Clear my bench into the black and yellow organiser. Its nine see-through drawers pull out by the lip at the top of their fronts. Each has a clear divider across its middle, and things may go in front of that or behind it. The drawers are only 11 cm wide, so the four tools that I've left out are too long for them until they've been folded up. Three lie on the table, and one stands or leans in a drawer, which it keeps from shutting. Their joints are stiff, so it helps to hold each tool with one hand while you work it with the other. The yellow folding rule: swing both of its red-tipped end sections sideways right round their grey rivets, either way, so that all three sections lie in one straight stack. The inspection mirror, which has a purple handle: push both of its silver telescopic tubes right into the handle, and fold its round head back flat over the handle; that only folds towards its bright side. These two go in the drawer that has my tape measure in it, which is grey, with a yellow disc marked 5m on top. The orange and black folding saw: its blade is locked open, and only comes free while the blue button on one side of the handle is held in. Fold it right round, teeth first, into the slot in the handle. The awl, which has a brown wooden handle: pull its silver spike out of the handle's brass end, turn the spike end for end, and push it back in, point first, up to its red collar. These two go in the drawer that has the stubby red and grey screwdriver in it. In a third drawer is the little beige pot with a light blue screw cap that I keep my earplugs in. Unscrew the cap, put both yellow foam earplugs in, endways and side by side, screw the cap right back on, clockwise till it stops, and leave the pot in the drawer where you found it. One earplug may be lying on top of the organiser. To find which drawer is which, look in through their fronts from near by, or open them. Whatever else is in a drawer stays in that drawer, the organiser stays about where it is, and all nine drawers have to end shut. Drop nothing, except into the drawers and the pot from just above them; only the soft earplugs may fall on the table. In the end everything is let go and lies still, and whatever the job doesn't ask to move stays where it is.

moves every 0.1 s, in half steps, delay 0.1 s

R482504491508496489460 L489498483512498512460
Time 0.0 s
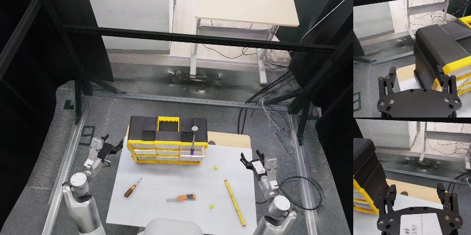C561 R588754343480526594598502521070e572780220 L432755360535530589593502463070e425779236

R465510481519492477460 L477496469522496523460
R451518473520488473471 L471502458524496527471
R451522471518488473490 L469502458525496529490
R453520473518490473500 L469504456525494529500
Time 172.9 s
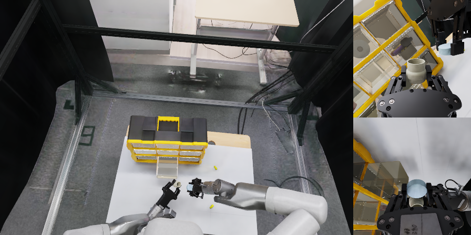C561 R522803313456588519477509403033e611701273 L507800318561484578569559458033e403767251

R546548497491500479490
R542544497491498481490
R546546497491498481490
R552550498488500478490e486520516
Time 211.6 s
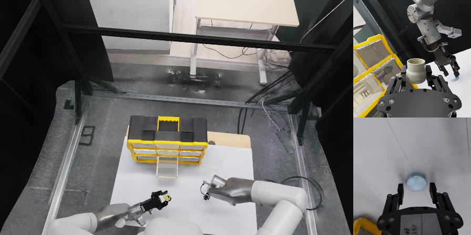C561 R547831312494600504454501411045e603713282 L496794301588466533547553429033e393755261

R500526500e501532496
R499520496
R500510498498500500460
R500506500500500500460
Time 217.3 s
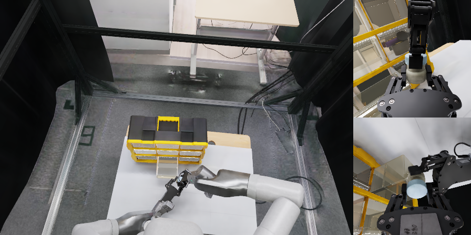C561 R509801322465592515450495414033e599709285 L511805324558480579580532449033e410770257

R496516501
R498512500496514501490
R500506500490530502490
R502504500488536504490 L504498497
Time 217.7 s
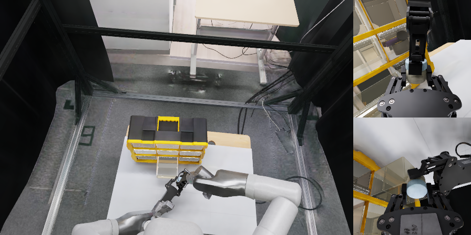C561 R508803322466593516443493418033e598711286 L511805324558481579580533449033e410770257

R502504500489534506490 L504498497
R502504500489536506490 L504496497
R502504500489536506490 L504496497
R502502500489536506490 L504496497
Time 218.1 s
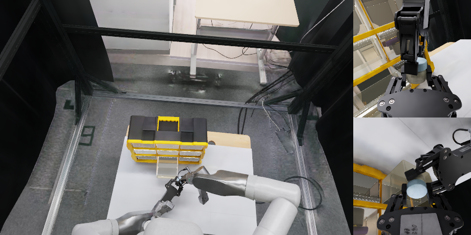C561 R508803322467593517425485436033e599713285 L511805324558481579580533449033e410770257

R502502500488536504490 L504496497
R502504500488536504490 L504496497
R502504500489536506490e505524493
R502504500489536506490e507526493
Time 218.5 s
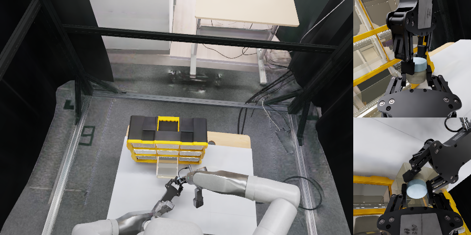C561 R508803322468593517412477459033e599715285 L511805324558481579580533449033e410770257

R502504500489536506490
R502504500488536504490
R502504500488536504490
R502504500489536506490
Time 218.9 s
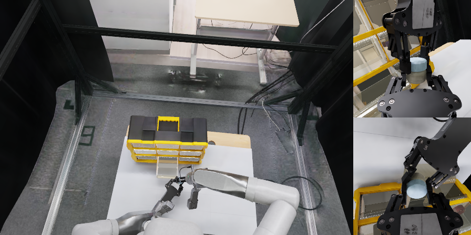C561 R508803322469593518405472485033e600719284 L511805324558481579580532449033e410770257

R502504500489536506490
R502504500489536506490
R502504500488536504490
R502504500489536506490
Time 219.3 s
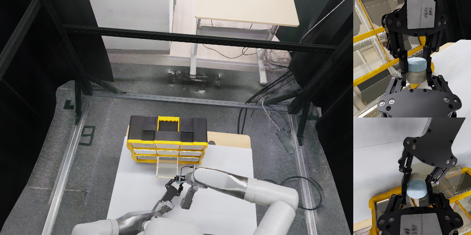C561 R508802322470594518406468512033e600721283 L511805324558481579580533449033e410770257

R500504500489536506490e501524494
R500504500489538506490
R500506500489538506490
R500504498489536506490
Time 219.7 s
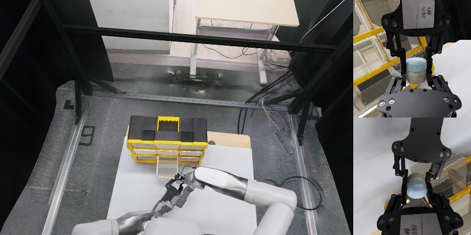C561 R509803322472594518414467538033e600725282 L511805324558481579580533449033e410770257

R500504498489536506490
R500504498487536506490
R498504498487536506490
R502492498492522503490
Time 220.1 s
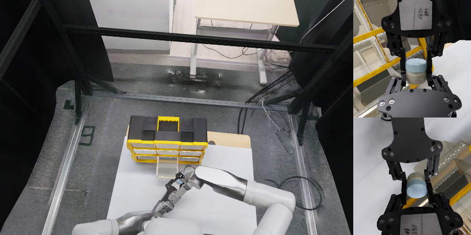C561 R509803322473595517428468562033e600727282 L511805323559480578579533449033e411770257

R503480495498506500490
R504482497e506480501
R498490500e502484502 L493508505
R496494501 L491512505
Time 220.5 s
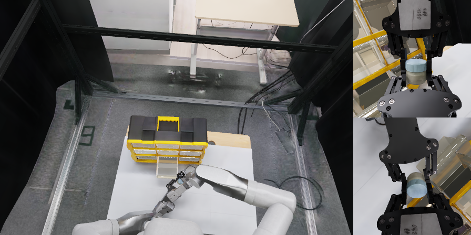C561 R510801321474595516432470567033e600727282 L512803323559479578580531448033e411770257

R496496501 L491514505
R496496501 L491514505
R496496501 L491514505
R494496501 L491514505
R494496501 L491514505
R496496501 L491514505499498504514
R496496501 L491514505499498504514
R496496501 L491514505499498504513
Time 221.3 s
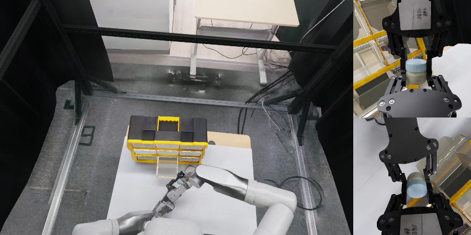C561 R510801321474595516432470567033e600726282 L512803323559479578580532448038e411770257

L492510503
L492510503
L494506503
L494506503
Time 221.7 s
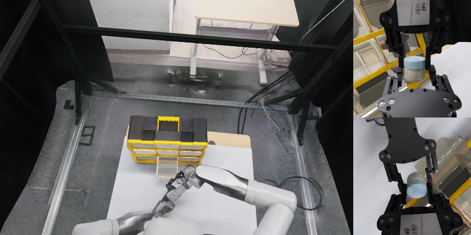C561 R509800322473595517432469567033e600726282 L512804323559480578579532448046e410770257

L477512479
L459518456
L455524442
R488500512501486494490 L463520467502498514500
R475500524500474488490 L468516491508496527500
